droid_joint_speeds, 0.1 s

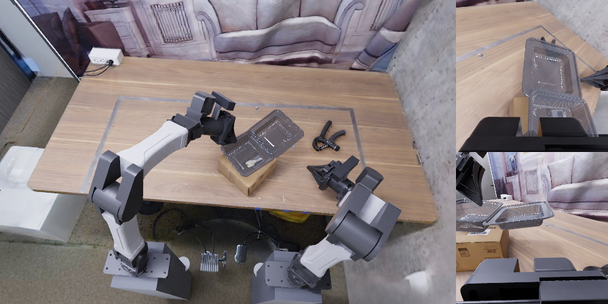R joints -36 96 33 27 -77 -37, 339 -301 74, 73 67 -14, 68 -73 4, 0. L joints -25 105 81 -18 30 1, 391 -27 144, 37 -72 -58, -72 -62 32, 1. Camera -108 -33 904, 51 2 -86, 6 -100 1

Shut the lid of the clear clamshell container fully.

[0.05, 0.09, -0.05, 0.30, 0.05, 0.17, 1.00, -0.05, 0.05, -0.12, 0.22, -0.04, -0.05, 1.00]
